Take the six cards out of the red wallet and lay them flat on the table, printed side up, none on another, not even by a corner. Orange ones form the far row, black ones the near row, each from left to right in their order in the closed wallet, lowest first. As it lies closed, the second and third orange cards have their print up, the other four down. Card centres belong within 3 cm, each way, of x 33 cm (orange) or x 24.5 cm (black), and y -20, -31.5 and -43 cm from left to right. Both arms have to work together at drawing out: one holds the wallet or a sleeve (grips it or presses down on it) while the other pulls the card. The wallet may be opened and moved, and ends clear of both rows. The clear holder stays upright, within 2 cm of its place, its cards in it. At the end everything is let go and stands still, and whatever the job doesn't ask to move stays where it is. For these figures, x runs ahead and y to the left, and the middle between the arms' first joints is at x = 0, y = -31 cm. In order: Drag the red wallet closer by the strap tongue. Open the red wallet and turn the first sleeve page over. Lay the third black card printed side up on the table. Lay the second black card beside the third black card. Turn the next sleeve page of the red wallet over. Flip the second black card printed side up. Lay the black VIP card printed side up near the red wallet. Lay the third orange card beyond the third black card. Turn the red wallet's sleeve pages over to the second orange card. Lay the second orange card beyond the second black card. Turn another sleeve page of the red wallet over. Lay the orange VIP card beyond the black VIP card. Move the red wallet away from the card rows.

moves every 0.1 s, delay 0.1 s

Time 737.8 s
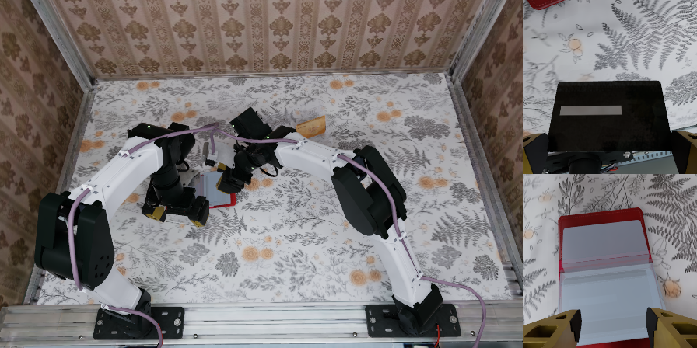C560 R469723377431573501505503600045 L449715343503596473598492484084

R561477485501499504500 L532507474470468506500
R561480485501501503500 L531510472469467500500
R563483485501504502500 L529513470469466496500
R564486483500507501500 L530515469469466494500
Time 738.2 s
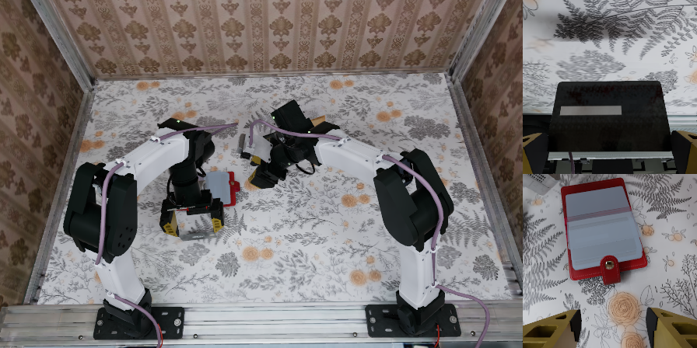C560 R491715376432573508513502599045 L458719337509585448599498514084

R565489482499510500500 L523517474474472495500
R566492483499512499500 L519518483482479495500
R567494484498513498500 L514513494491486496500
R568497484497514497500 L510508499496491497500
